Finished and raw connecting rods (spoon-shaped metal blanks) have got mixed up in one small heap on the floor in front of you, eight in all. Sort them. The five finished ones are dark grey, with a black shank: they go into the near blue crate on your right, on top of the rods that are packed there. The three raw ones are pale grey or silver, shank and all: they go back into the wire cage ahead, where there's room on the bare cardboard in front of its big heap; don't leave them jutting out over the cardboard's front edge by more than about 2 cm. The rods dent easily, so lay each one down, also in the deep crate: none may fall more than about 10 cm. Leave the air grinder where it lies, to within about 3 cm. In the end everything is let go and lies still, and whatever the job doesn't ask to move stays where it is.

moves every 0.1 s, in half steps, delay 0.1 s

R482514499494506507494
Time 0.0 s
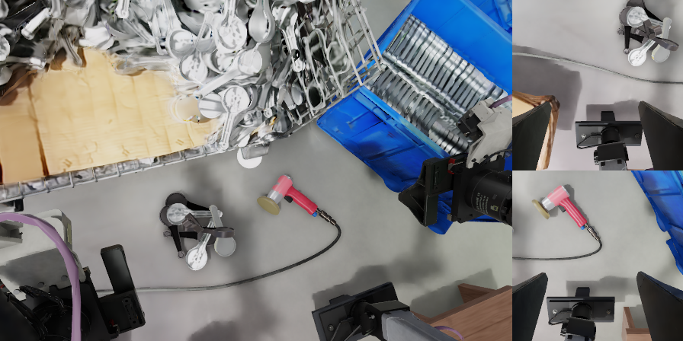C574 R593612270489587548596497528087 L467616230489589544596498528087

R461530497488514511494
R441544495480520517491
R428548495479526521494
R425550499477532520490
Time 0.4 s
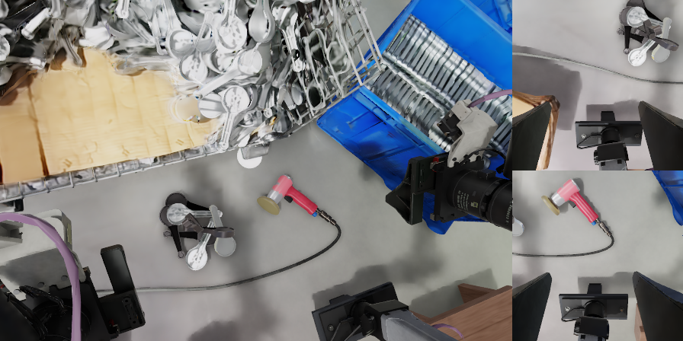C574 R587617269486590542597504524078 L467616230489589544596498528087

R423552498475534522493
R423552498475536520490
R424552496473536519494
R422550495473536519491
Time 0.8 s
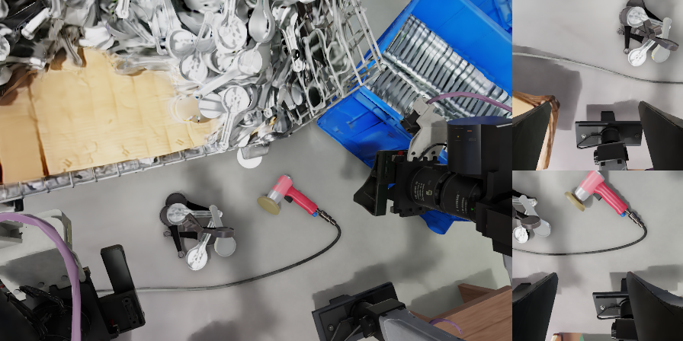C574 R576626268483593532599515508065 L467616230489589544596498528087

R421550497473536519494
R420552497471536519500
R418552494471536519500
R419552492470536518500
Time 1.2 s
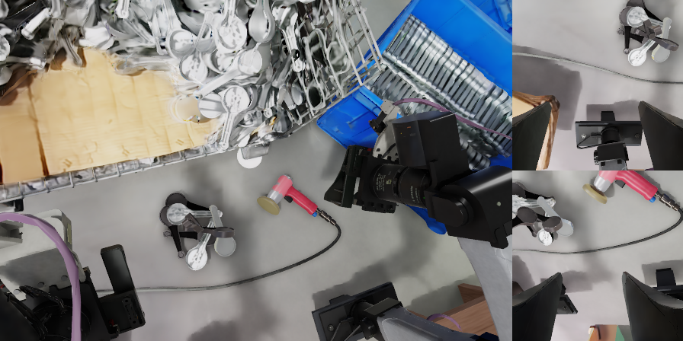C574 R567634268482596523598520492058 L467616230489589544596498528087

R417552490470536518500
R417552490468536517500
R419554486468536517500
R419554486466536515500
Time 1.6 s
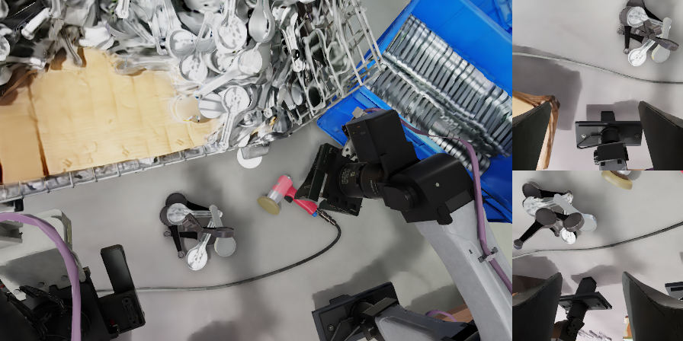C574 R554645268478597511592525470058 L467616230489589544596498528087

R419554484464536514500
R419554484465536512500
R420554482465536512500
R418552482464536510500
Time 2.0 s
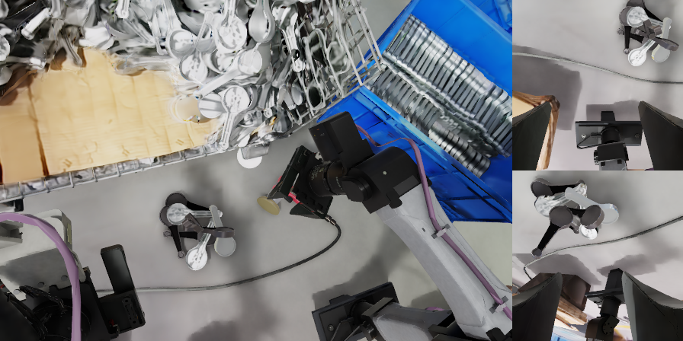C574 R543655267473596500584523451058 L467616230489589544596498528087

R418550480462536507500
R416548479462536507500
R415546479465536506500
R415544479465534504500
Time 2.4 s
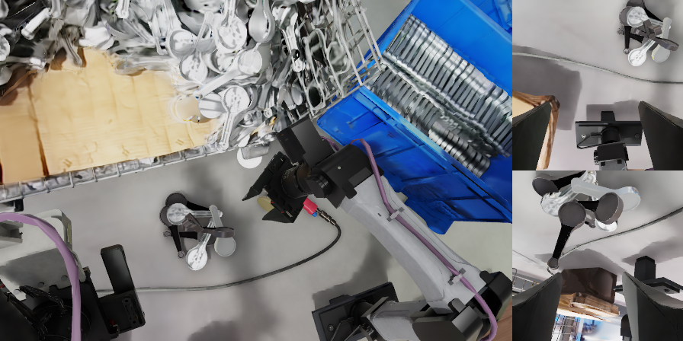C574 R532664265469594488574516435058 L467616230489589544596498528087

R416544479463534504500
R439528488474524503500
R442518497480522504500
R440510505484518506500
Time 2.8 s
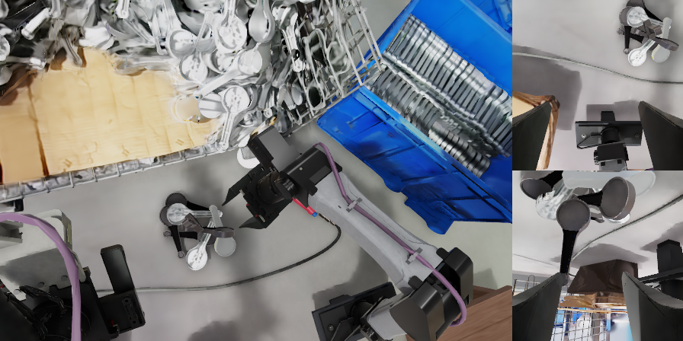C574 R523673262468592477564503423058 L467616230489589543596498528087

R438510506486516506500
R443512502486514506500
R449506502490512505500
R455500503492510506500
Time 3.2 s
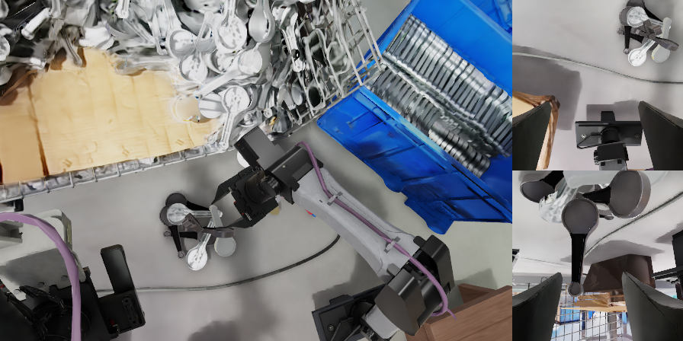C574 R517677262467590473557497418058 L467616230489589543596498528087

R459498504494508507500
R465496504496506507500
R468496503496504505500
R466498502496504505500
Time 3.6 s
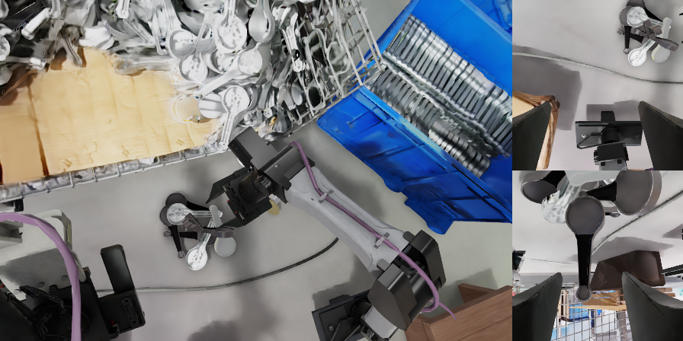C574 R514679262465589471553494416058 L467616230489589543596498528087

R464500502494502505500
R466500502494502505500
R470498502496502505500
R477494499
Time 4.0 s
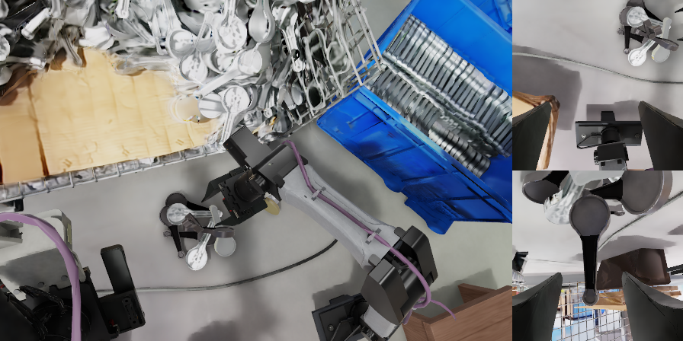C574 R512680263465589470552492415058 L467616230489589543596498528087

R480490498
R480492498
R480492498
R480492498
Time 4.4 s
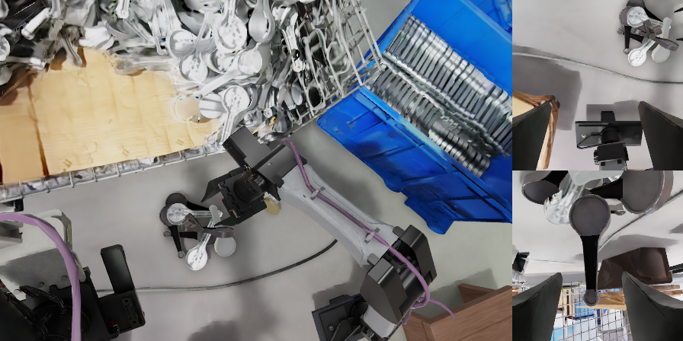C574 R511680262464588470551491415058 L467616230489589543596498528087

R483492501
R489496501
R495498503
hold
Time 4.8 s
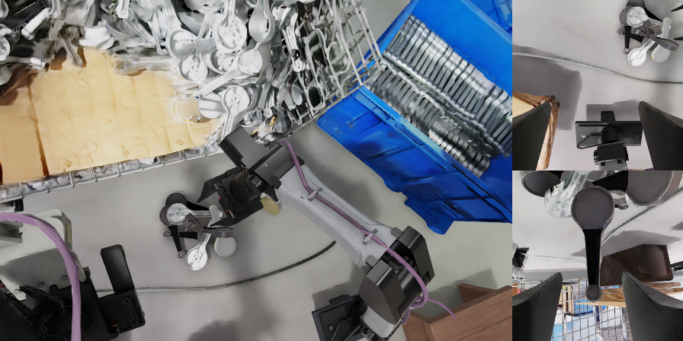C574 R509679262463588469552492415058 L467616230489589543596498528087

hold
hold
hold
R488516490
R476532482
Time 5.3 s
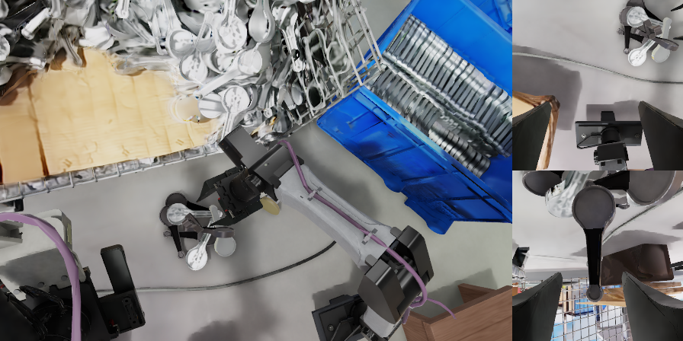C574 R509679263463588469552492415058 L467616230489589543596498528087

R465552469
R465570458495500494500
R484562464494500492500
R498552470493502489500
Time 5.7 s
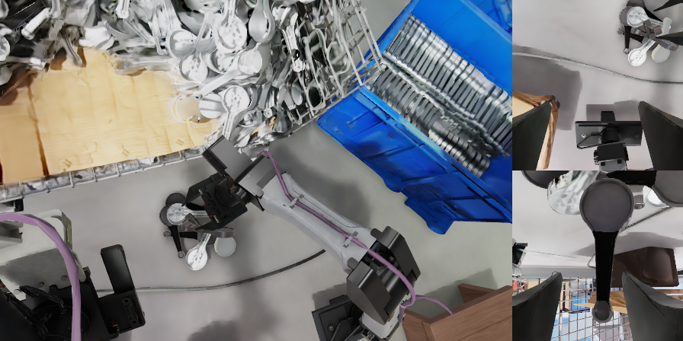C574 R500685260460587471554497416058 L467616230489589543596498528087

R503538482494504492500
R507530490496504493500
R512526487496502493500
R516522490496502493471
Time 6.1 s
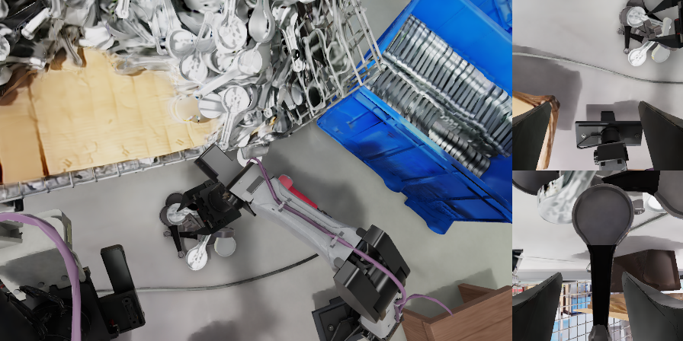C574 R498688258460587470553495415058 L467616230489589543596498528087

R517520491498502493471
R517520491498500493460
R517520491498500493471
R513514498500500494481
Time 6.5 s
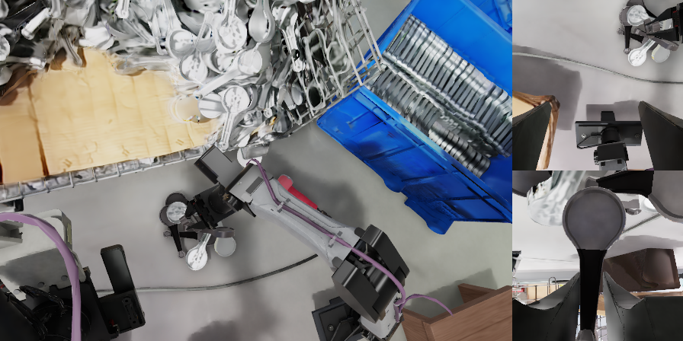C574 R498689256461587469553494415020 L467616230489589543596498528087

R511512499501502496481
R511504499501500496481
R511494499
R515466500502500494490
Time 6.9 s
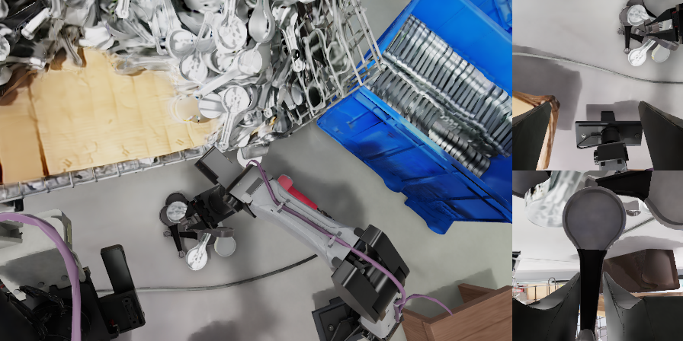C574 R498690256460586469553494415020 L467616230489589543596498528087

R517436505506500495490
R543404515513500491490
R560374530523498494490
R576358546534494498490
